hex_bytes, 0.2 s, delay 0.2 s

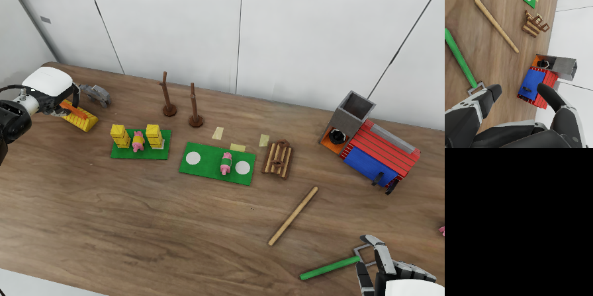R 248 592 107, -3 65 76, 0 -76 65, 45, tips -10 122 180, -8 188 174, -12 129 110, -34 125 105, -51 127 109. L -414 726 516, 1 100 -1, 52 0 85, 11, tips 50 140 168, 46 173 161, 41 132 105, 62 129 97, 78 128 96. Camera 764, 0 88 48, 100 0 0

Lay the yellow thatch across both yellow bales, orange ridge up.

8008008008008008008178008008008008008008008008008008008008008008008058007FE7F87FE7FEFFF800800800800800800800800800800800800800800800
